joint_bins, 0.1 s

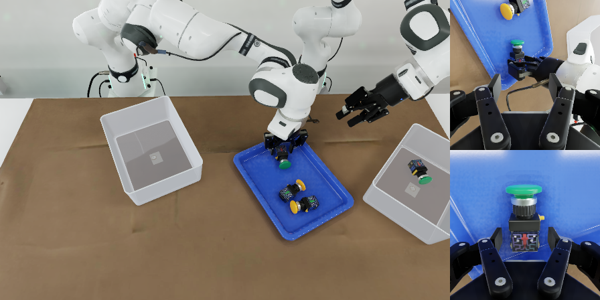R joints 36 51 27 -65 -23 111 59, 456 203 25, 1 0 -100, 8 -100 0, 64. L joints -5 -12 12 -127 -40 107 19, 489 347 227, 5 -64 -77, 7 -77 64, 61. Camera 1035 -26 874, -57 3 -82, 3 100 2

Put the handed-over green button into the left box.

128 128 128 127 128 129 128 159 128 128 128 128 128 128 128 180
